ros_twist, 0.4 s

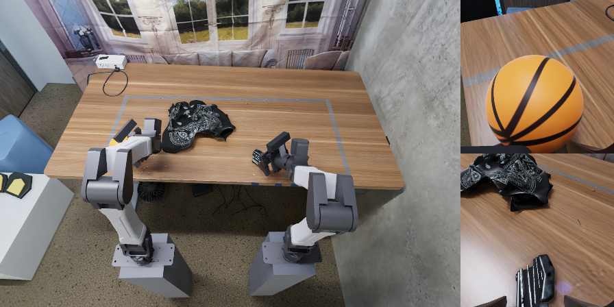R 346 -193 36, 67 54 -51, 63 -77 2, 72. L 375 327 40, 38 70 -61, 90 -44 4, 74. Camera -187 -11 887, 56 -3 -83, -2 -100 3

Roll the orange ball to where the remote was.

right_twist: {linear: {x: -0.051, y: -0.038, z: 0.113}, angular: {x: 0.01, y: 0.11, z: 0.00}}
right_gripper: {position: 0.074}
left_twist: {linear: {x: 0.028, y: 0.055, z: 0.000}, angular: {x: -0.01, y: 0.00, z: -0.01}}
left_gripper: {position: 0.074}
